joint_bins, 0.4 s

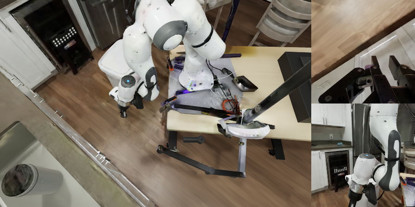R joints 42 35 -14 -144 -20 195 35, 420 242 -223, 24 10 -97, -31 95 2, 23. Camera 179 653 773, 3 -45 -89, -100 -7 0

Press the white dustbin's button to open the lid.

110 123 128 119 130 126 135 46
